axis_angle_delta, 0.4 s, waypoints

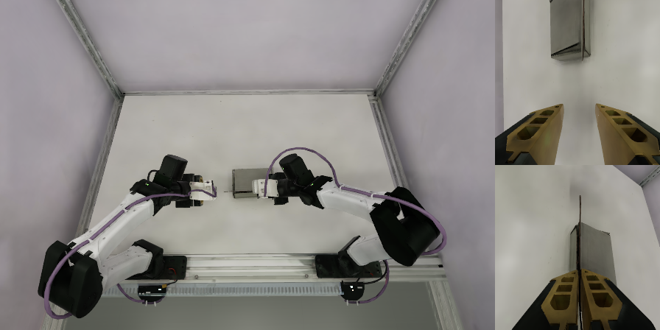R 236 -41 86, 26 66 -70, 92 5 38, 1. L 226 165 110, 38 -40 -83, -91 -2 -41, 43. Camera -157 11 955, 49 0 -87, -1 -100 0

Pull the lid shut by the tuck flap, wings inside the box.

right position: -0.2 0.1 -2.6; rotation: -0.32 -0.95 0.03 2.7; gripper: 0.0
left position: 0.0 0.0 -0.1; rotation: 0.41 0.91 0.00 0.2; gripper: 4.4
